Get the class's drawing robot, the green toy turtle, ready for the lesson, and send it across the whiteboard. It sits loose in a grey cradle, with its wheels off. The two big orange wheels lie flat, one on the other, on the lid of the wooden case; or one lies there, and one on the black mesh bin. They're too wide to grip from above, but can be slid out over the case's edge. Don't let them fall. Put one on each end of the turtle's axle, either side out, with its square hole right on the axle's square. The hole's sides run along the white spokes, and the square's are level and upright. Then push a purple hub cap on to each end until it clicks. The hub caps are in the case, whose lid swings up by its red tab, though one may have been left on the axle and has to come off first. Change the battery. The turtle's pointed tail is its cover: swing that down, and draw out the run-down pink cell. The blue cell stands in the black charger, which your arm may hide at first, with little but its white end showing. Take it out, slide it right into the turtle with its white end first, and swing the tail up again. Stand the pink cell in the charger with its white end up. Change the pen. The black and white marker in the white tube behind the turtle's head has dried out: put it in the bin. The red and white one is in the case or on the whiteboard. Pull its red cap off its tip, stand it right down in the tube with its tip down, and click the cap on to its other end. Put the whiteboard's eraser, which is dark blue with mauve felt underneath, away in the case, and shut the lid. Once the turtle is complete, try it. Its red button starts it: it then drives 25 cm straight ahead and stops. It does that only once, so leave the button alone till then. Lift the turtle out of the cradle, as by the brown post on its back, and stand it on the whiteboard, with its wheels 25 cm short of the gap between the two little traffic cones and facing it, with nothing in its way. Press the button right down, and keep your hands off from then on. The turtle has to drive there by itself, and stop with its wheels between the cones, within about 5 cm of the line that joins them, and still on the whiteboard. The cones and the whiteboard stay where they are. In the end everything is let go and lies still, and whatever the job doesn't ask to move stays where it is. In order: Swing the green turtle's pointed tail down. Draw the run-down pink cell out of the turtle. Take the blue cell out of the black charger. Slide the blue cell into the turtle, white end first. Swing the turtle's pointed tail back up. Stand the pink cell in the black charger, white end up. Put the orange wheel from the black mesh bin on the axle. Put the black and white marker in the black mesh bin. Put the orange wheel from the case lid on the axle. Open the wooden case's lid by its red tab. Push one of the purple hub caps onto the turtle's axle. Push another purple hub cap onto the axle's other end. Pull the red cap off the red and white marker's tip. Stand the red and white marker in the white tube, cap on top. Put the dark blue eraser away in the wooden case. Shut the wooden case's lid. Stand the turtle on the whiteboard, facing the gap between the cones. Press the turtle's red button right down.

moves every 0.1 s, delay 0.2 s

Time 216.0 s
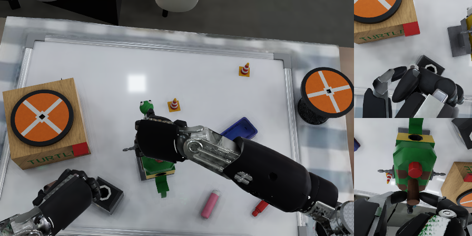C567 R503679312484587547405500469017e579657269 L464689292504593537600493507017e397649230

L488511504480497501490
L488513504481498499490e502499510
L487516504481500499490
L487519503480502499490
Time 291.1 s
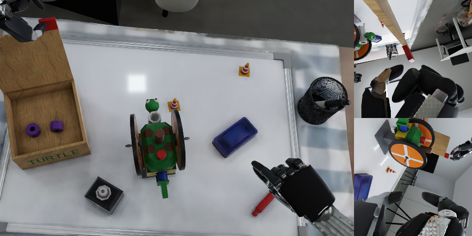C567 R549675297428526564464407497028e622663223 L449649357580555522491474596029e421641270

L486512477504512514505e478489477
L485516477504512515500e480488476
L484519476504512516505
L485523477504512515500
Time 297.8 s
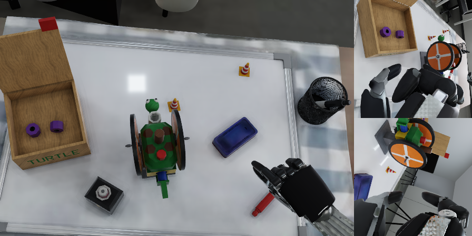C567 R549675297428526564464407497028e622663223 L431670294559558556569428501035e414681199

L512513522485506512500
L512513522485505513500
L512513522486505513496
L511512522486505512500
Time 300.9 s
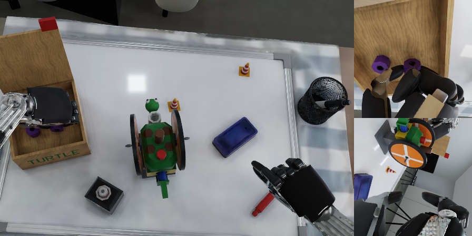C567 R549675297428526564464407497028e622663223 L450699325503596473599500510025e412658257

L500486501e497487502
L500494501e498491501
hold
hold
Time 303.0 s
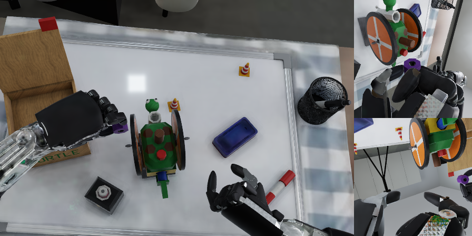C567 R532670293461517590409480465036e618655237 L487661309580559496559420510025e408662249

R476495494515502485500 L530504487504499480490
R474495493515502484500 L531505487504499479490
R477495494513501486500 L532509486505498478490
R481496495510500490500 L533513485505498478490
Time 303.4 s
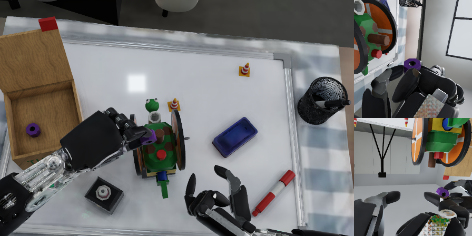C567 R523668291469506595406511468036e612656247 L500660304594533501533406506025e414675247

R491498498505501495500 L528515488503499482490
R497500499 L522513491502499486490
R500500500 L511507496500499492490
L504503499
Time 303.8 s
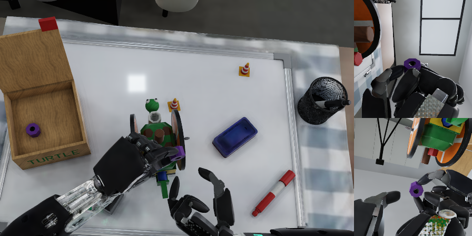C567 R517667290470500595408526471036e606656253 L512665298600504505505400500025e425688244

hold
hold
hold
R497500509
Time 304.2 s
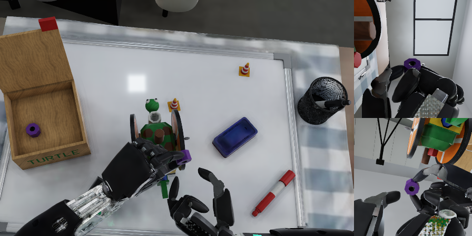C567 R517667290470500595408526471036e605656254 L514666298600500505500400500025e428691243

R495500517
R494499519500499500500
R494499518
R496499511
R498499503
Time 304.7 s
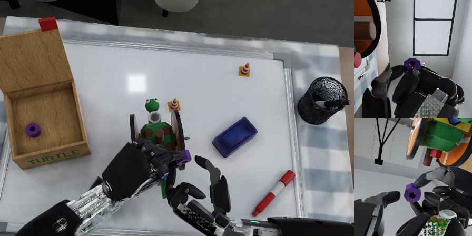C567 R516667295469500595408526470036e604656255 L514666298600500505500400500025e428691243

R499499500500500501461
R499500500500500501461
R500500500500500500478
R500500500500500500478
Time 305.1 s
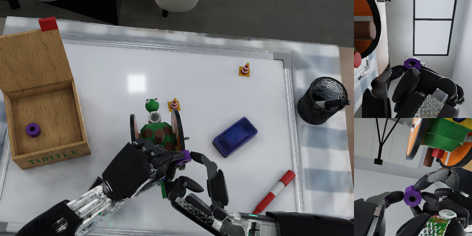C567 R515667298469500595408526470027e603656256 L514666298600500505500400500025e428691243

R500500500500500500478
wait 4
L499500500500500500523
L499500500500500500523
L500500500500500500515
L500500500501500500505
hold
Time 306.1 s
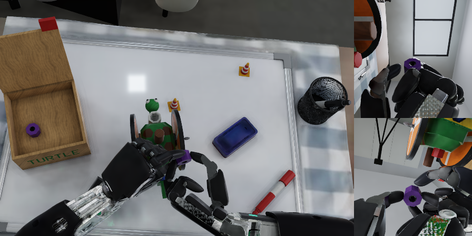C567 R515667298469500595408526470027e603656256 L513666298600500506500400500036e428691243

hold
hold
R503500503490500501490 L486499498499501501500
R507500505481500501490 L472499496
R511499507473501502490 L461502497490495507500
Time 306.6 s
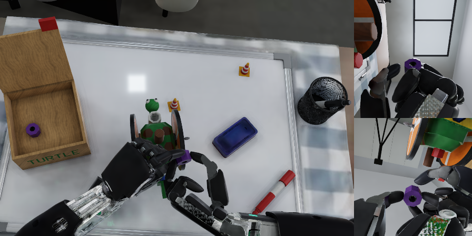C567 R515667298469503595408525469027e603656256 L512666298600500506500400500037e426690242

R513500509467502503490 L456503498481490512500
R512499509472502504490 L461504499481491512500
R509500508477502504490 L468505500483493511500
R508502508476503506490 L469506502483493511500
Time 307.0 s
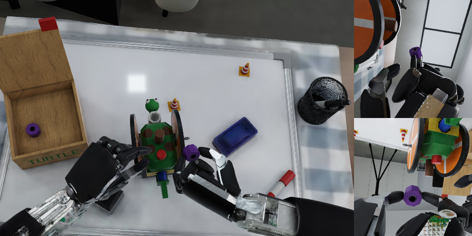C567 R518667300469536588407509464027e606655254 L499666298599511512509402515037e416685235

R508503508476504508490 L468507503483492511500
R506504507477505508490 L468509505483492511500
R505504506477506508490 L468510506483492512500
R505504506477506509490 L468510507483492512500
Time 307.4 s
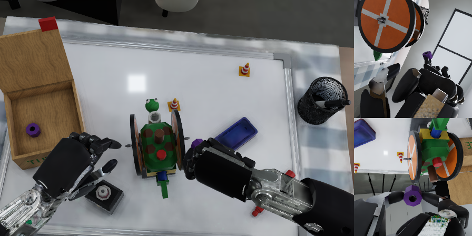C567 R523668303467564569406484470027e606656253 L483670300593533518523413544037e407675230

R505505507478507510490 L469511508483492511500
R505506507478508510490 L469512510484492510500
R505506507477509510490 L470513511484493510500
R504506506478509510490 L469514512484493511500
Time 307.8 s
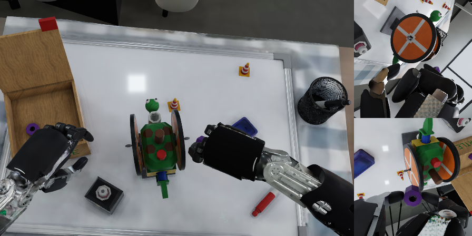C567 R525669305461578548408462488027e605659253 L470674304583553517530432567037e402666229

R503506506480508509490e494514500 L469513514484493511500
R502508506479509510490e493515500 L469515515484492510500
R502509506476510512490 L470516516484492510500
R502509506478509510490 L472516516485493510500
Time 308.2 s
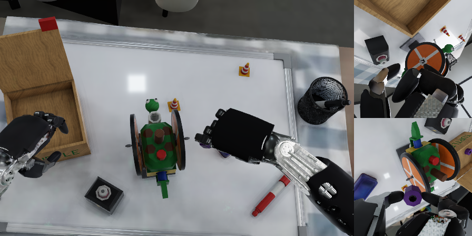C567 R527672308453584528415448514027e603663253 L457681309571570511530456584037e400658232

R501508506481508508490 L473515517486494509500
R501509506478508510490 L472517519485493510500
R501510506475509513490 L471519521485493510500
R500511506478508512490 L478515518488494508500
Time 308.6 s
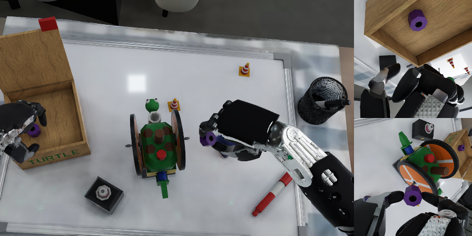C567 R528675310442581508428444541026e601668253 L444689316558581500526482595037e401655240

R500510505481506510490 L485511514491496505500
R499511505479506512490 L494505508496499502500e503489512
R499513506477507515490e494509499 L500500503e500486506
R499513506479506515490e495508499 L498497501
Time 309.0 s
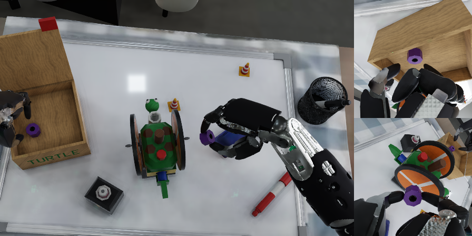C567 R528679313428569491444449565026e598673253 L436696323550586490519500598038e404654247

R499513505482505513490
R497514505482505517490
R496517506480505521490 Le499491502
R495518506481505522490 Le499489503
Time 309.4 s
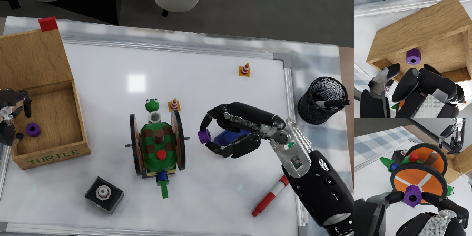C567 R527684315413545481461459583026e595677252 L435695323549586490519500598038e404651249

R495518506484505522490 L499498501
R496515505488505518490
R496511503491504513490
R498505501495502507490
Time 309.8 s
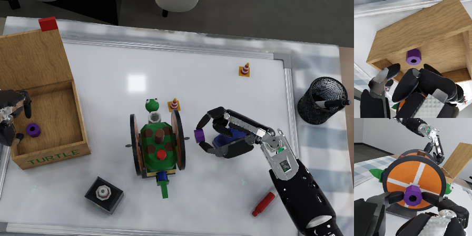C567 R526690318402510481479470593026e588686251 L435696323549586490519500598038e404649249

R499502500 Le500495502
Re503497502 Le500495502
Re503497502
hold
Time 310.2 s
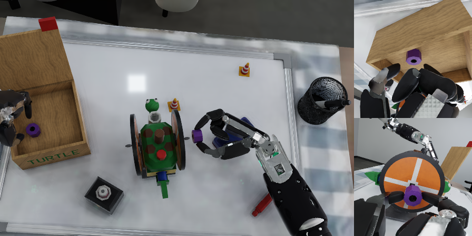C567 R525692318401500483484474595026e585688250 L435696323550586490519500598038e404648249

hold
hold
L503508500
L506516501
L507518500
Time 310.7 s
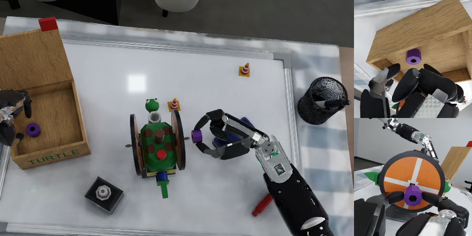C567 R525692318401500483484474595026e586687250 L435696323549586490519500598038e404648249

L506516499
L503510498
L501504498
L500501499500500500460
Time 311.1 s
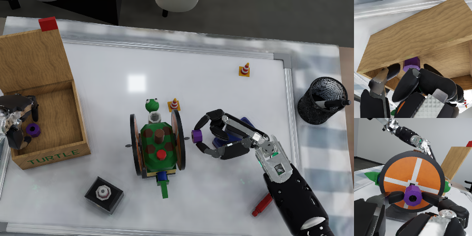C567 R525692318401500483484474595026e586687250 L437701323549586491519499598038e405651251

L500501500500500500460
L500501500500500500478
L500501500500500500478
L500501500500500500478
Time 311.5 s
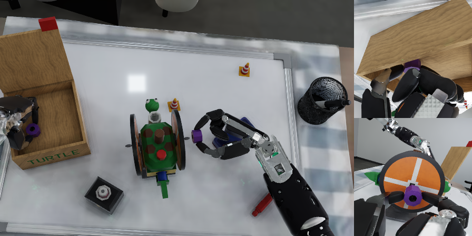C567 R525692318401500483484474595026e586687250 L438702323549586491519500598027e405651250

L500489500
L501477499
L501472501
L500475501
L500486500e499487501
L500495500e500491501
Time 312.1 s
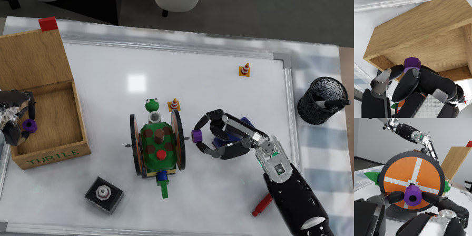C567 R525692318401500483484474595026e586687250 L437694323549586490519500598027e404648250

hold
hold
hold
hold
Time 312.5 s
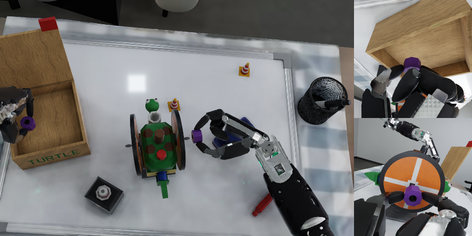C567 R525692318401500483484474595026e586687250 L437692323549586491519500598027e404645250

L507498497499498491490
L513496493498495482490
L516496490497493477490
L517495488497492474490
L516495487497493477490
L513496487496493481490
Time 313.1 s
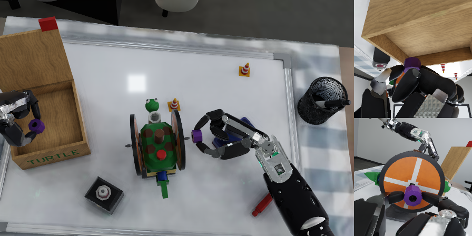C567 R525692318401500483484474595026e586687250 L442690321568572492512499599027e403646247

L515494486495491481490
L517492484494490479490
L516492482493490480490
L515492482492490482490
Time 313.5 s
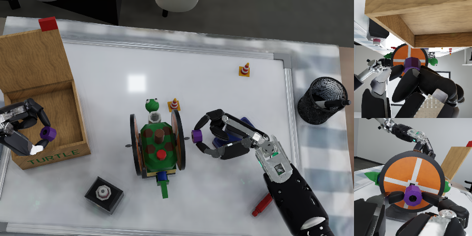C567 R525692318401500483484474595026e586687250 L449686316589546499500503600027e401649242

L516491482491490482490
L516490483491490482490
L516490482489489483490
L517490482488488482490
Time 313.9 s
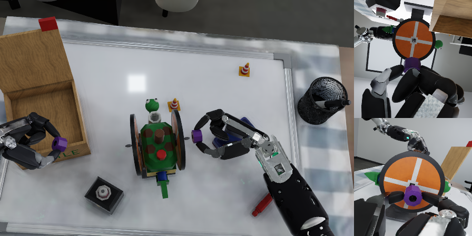C567 R525692318401500483484474595026e586687250 L457681308598517511486520597027e399655234

L517491484488489483490e500507486
L516492485488491485490e499499489
L516494487486491487490
L517495489485490485490
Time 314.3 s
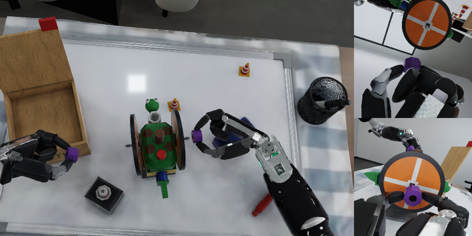C567 R525692318401500483484474595026e586687250 L463677302597497525478539589027e399660228

L517497492485491485490e501504498
L516500495484492486490e497492504
L514505500484493489490
L515507504484494488490
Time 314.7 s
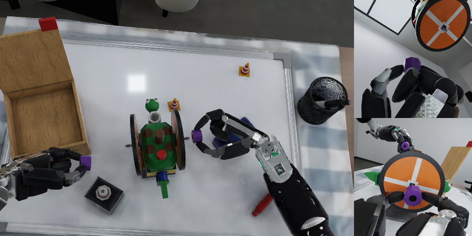C567 R525692318401500483484474595026e586687250 L470675297589485543477567571027e401664225

L516516513482494487490e506507520
L517523520481494486490e509510526
L514526525483496489490
L512528528484497489490
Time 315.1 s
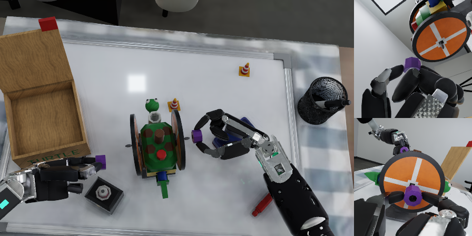C567 R525692318401500483484474595026e586687250 L476679299582484554484585550027e402665230

L510523524488498491490
L509517518492499494490e511507518
L505508509496499497490e504499511
L501501503
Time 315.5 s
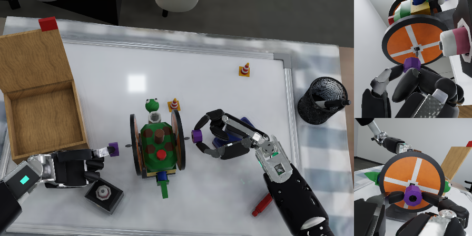C567 R525692318401500483484474595026e586687250 L481692310577487562495596526027e409673240

hold
hold
R497500499 L504500500500502500490
R494500498 L507500501500503500490
R492500497 L508499502
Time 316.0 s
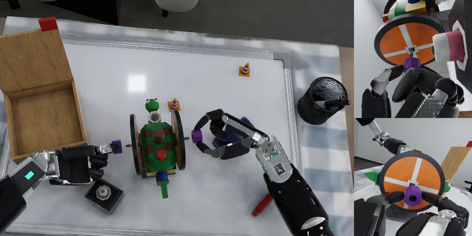C567 R525692318401500483484474595026e586687250 L482693311576487563496597524027e410673242

R491501497 L508499502
R494501497 L505499501e499494506
R497501498 Le498493504
hold
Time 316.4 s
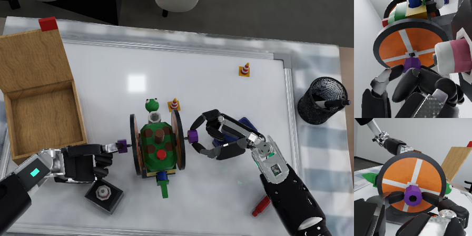C567 R523692318401500484484474595026e585688250 L485693312578487561497597524027e411673244

hold
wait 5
R496500499 L504500501
R492500498 L508500501
R491500498 L509501501
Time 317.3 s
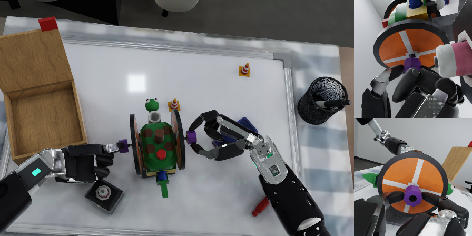C567 R522692317401500484484474595026e585688250 L485693312578487561497597524027e411672245

R493500498 L508501501
R492500498 L508500501
R492500498 L507500501e502497506
R495500498 L504501500e500496505
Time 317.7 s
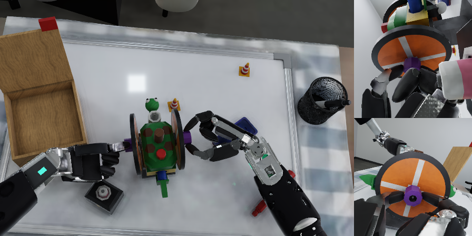C567 R519692317401500484484474595026e584689250 L488693312578487561497597524027e412673247

R497500498 L503501499
R498500498 L501501498
R500500498 L500501498
L500501498
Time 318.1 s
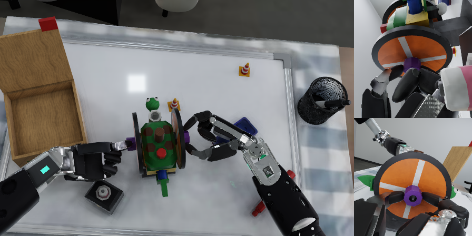C567 R518692317401500485485474596026e583689250 L489693313578487562496597525027e412672248

L500501498
L500501498
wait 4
R499500500500500500520 L500500500500500500520
R499500500500500500520 L500500500500500500520
R500500500500500500516 L500500500500500500516
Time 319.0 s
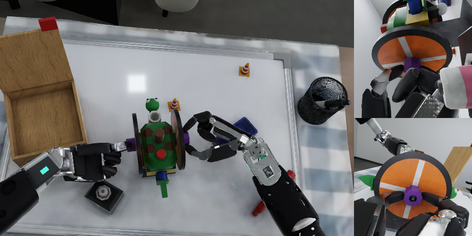C567 R518692317401500484484474595026e583689250 L489693312578487561497597524027e412672248

R500499501500501500505 L501500500500500500505
hold
hold
hold
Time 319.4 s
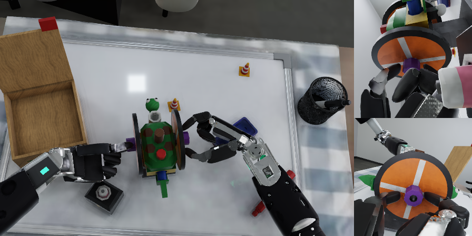C567 R518692317401500483484474595036e584689250 L489693312578487561497597524036e412672247

R515500502501500499500 L488498498
R530501502501500497500 L476497494
R535505493505498487500 L478491489
R533507482509496479500 L486485484
R528507482509496479500 L490481483
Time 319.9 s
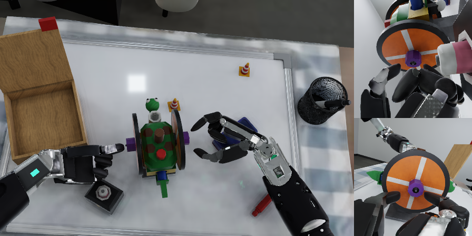C567 R526693316402507483481474595036e588687248 L484692310578487561497597524036e409669245

R523507484508496481500 L491481483
R521507486507496482496 L491482483
R521507487507497482500 L491482483
R521507487508496481500 L490482484
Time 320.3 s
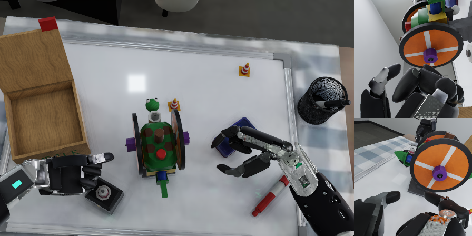C567 R537697308410538479467471590036e601681244 L480684303578487561497597524036e403661239

R522507487508496481500 L489483485
R523507489508496481500 L487486487
R523507490508496480500e518476495 L485488489
R522506491508497481500e516475496 L491494495e497478495
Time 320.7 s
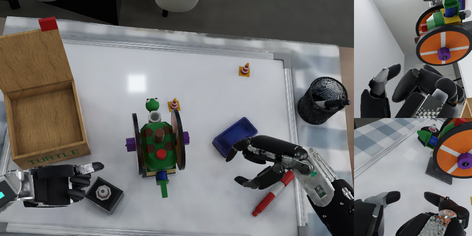C567 R544699303424562480455472585036e608676240 L477678297578487561497597524036e399652234

R521505492508496481500 L497499499e499490500
R520506493507496481500
R520505494508497482500
R520505495508496482500
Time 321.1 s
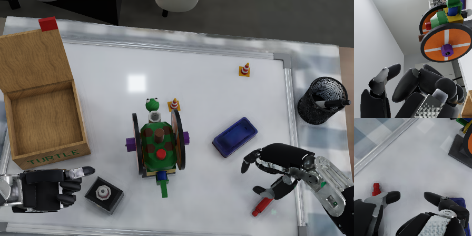C567 R555704298450585484442480579036e615666237 L473675294578488561497597524036e397644232

R520506495507496482500
R521506496508496481500
R522506497509496480500
R518505499507497484500e504484500
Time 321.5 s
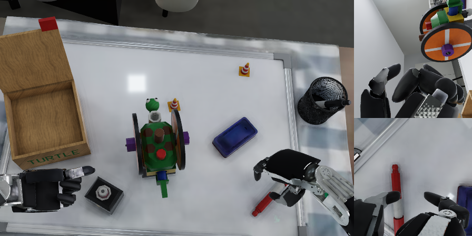C567 R564707295477597492433490574036e618660235 L473675294578488561497597524036e397644232

R514504499505497487500e502485502
R507501500503498493500
R501499501
R500498501
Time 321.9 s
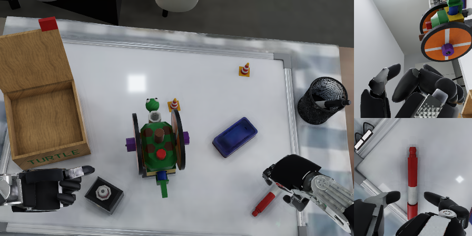C567 R570709294499600499429500570036e619655235 L473675294578488561497597524037e397644232

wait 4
R499508500
R499517499
R500520498
R500516499
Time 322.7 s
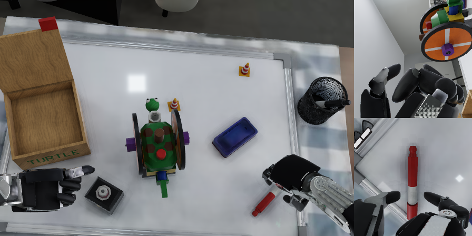C567 R570711294500600500429500570036e619655235 L473675294578487561497597524037e397644232

R500509500
R500504500
R500502500500500500465
R500501500500500500465
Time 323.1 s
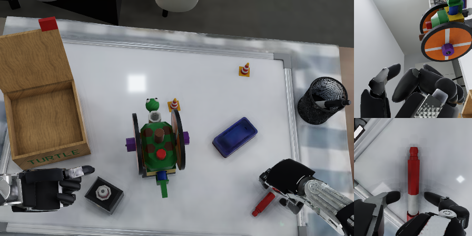C567 R570716294500600500429500570036e619658235 L473675294578487561497597524037e397644232

R500501500500500500490
R500501500500501500490
R500501500500501500490
R500491500
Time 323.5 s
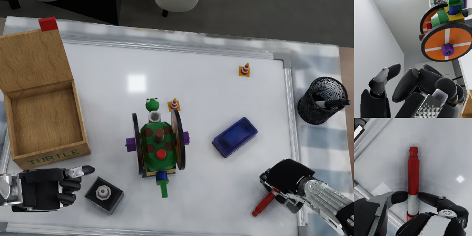C567 R570716294500600500429500570014e619658235 L473675294578487561497597524037e397644232

R500481500
R500474501
R500473501
R500477501
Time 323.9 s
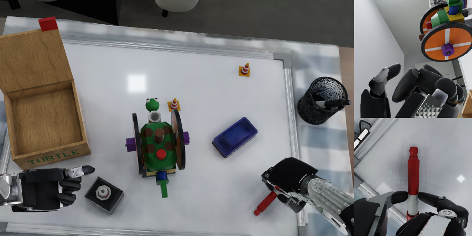C567 R570712293500600499429500571014e619656235 L473675294578487561497597524037e397644232

R499482501
R499490500e501489501
R500496501e500491502
hold
